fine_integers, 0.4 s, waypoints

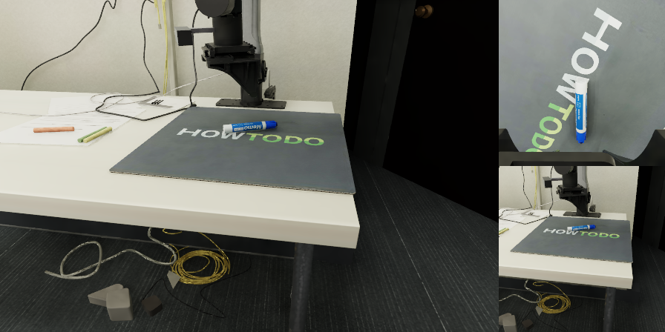R 225 41 100, -2 0 -100, -90 -43 2, 50. Camera 882 166 253, -88 -17 -45, -19 98 -1
22467,4140,9967,26508,-16685,-357,4968

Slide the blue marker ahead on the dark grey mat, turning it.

done
